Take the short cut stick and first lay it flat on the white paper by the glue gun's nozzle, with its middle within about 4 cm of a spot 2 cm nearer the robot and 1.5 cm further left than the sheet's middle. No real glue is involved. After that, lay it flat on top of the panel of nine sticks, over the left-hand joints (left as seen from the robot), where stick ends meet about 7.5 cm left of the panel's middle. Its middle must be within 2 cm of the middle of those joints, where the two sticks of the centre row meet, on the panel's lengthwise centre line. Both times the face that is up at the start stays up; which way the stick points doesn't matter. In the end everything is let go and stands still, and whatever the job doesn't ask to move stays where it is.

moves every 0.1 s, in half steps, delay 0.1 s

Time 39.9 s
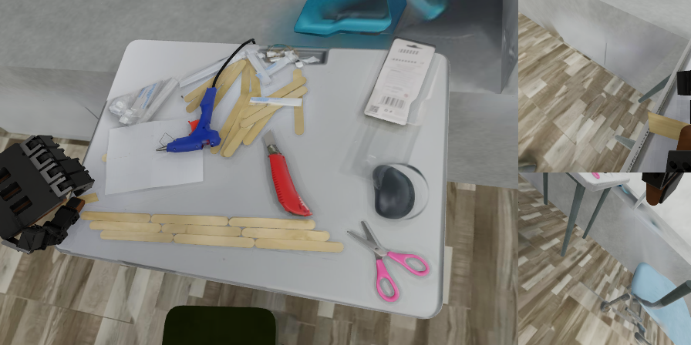C564 R572653209518561577403499524150e553646119 L369680326498596527539476589010e284591267

L494500501
L494502501
L496502501
L496500501
hold
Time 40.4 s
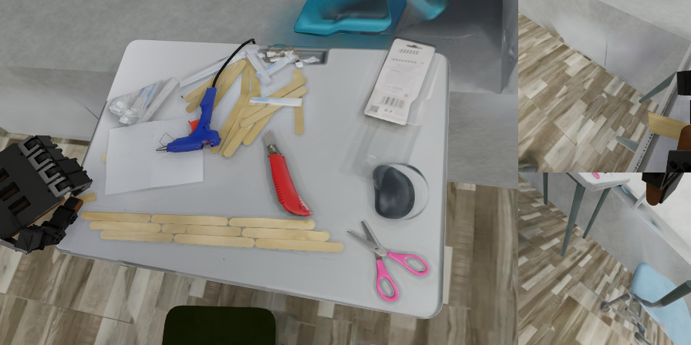C564 R572653209518561577403499524150e553646119 L368680327497596528539475589010e286590268

hold
hold
hold
hold
L500492500
L500482500
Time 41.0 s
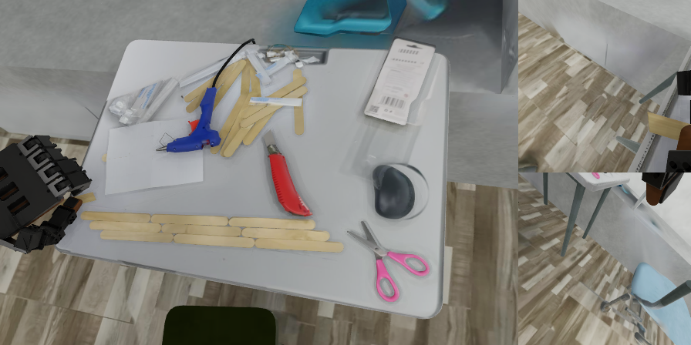C564 R572653209518561577403499524150e553646119 L368680327497596528539476589011e286590268

L498484502500484498500
L498492502498466498500
L499500496495462495500
L499500496495464495500e484546483
L499506496495466495500e494550481
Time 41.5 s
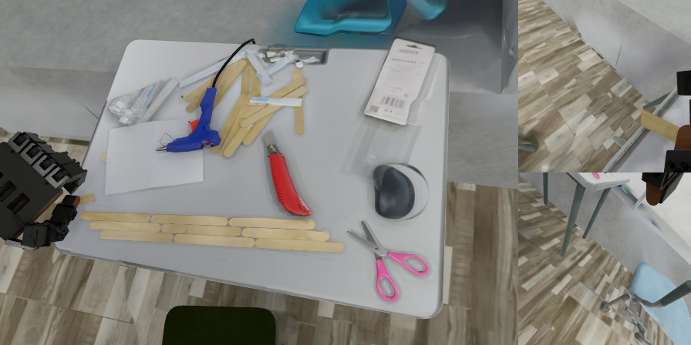C564 R572653209518561577403499524150e553646119 L367677327492596526517476596011e283592267

L498506500495464495500
L503506495497480497500
L505504495497480497500
L500506500498470498500
L503506497497480497500
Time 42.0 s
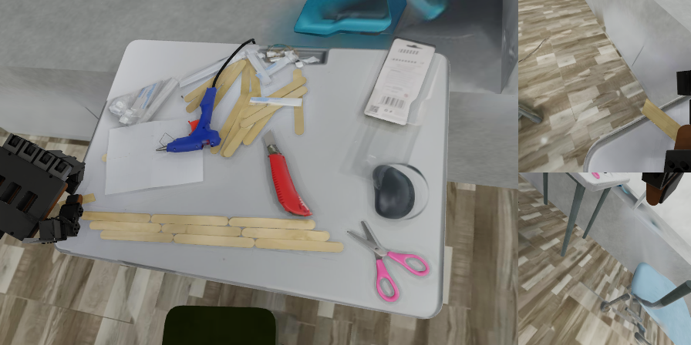C564 R572653209518561577403499524150e553646119 L367678328488597521489478597011e286602263

L503506497498494498500
L502504498
L500504500
L500504500
L500504500e495510495
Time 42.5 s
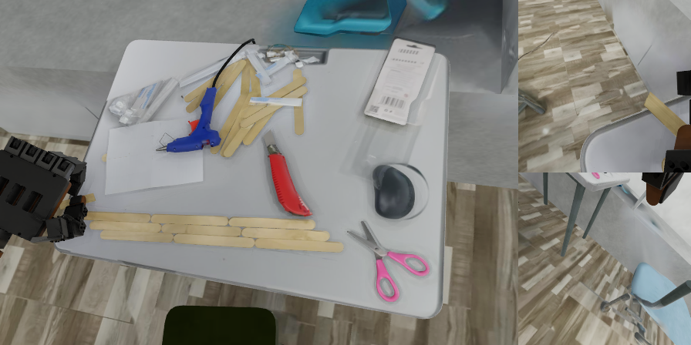C564 R572653209518561577403499524150e553646119 L367679327488597519484479596011e288606262

L500506500e495510495
L498506500
L500504500
hold
hold
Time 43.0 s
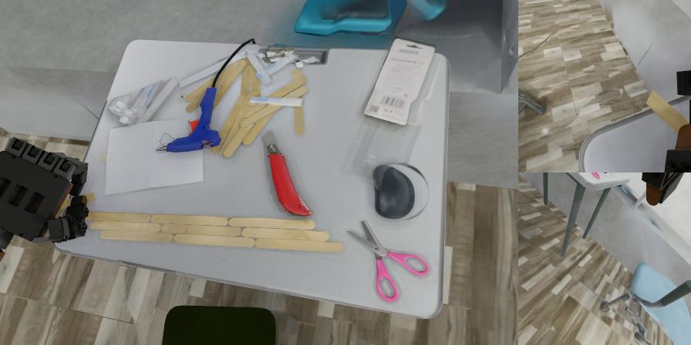C564 R572653209518561577403499524150e553646119 L367680327488597519484479596010e288607262

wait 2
L500502500500510500500
L502502500500520500500
L499500504500522500500
L499500504500524500500
L497500505502526502500
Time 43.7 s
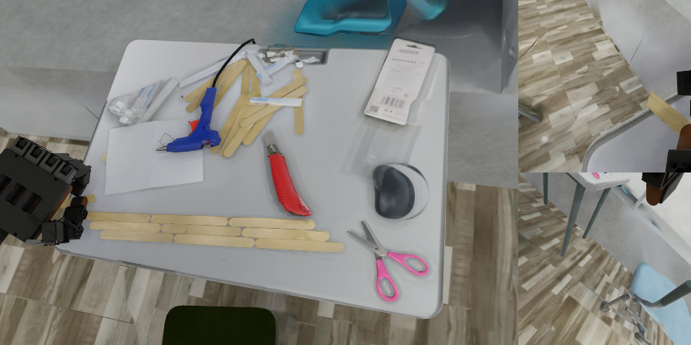C564 R572653209518561577403499524150e553646119 L368681327492598520498480598010e284603263

L497500505502526502500
L497500505500514502500
L497498503
hold
hold
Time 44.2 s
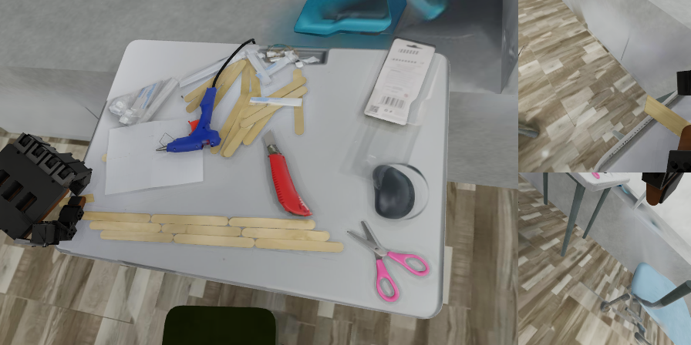C564 R572653209518561577403499524150e553646119 L368681327494598521512479597010e282598265

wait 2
L498500500500508500500
L498500498500518500500
L494500499502520502500
L494500501502512502500
L496500501502510502500
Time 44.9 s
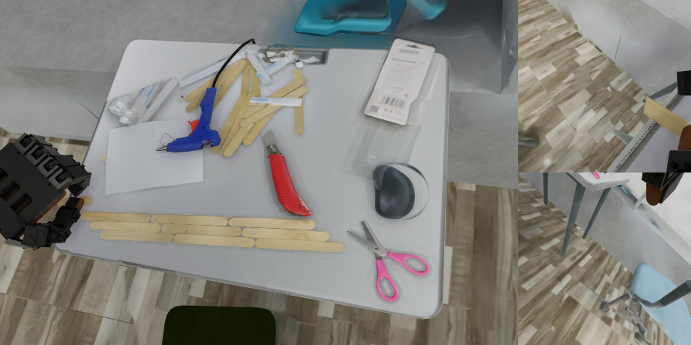C564 R572653209518561577403499524150e553646119 L368681327497598522522479595010e281595265

L496500499500516500500
L494500499500518500500
L496500501502512502500
hold
hold
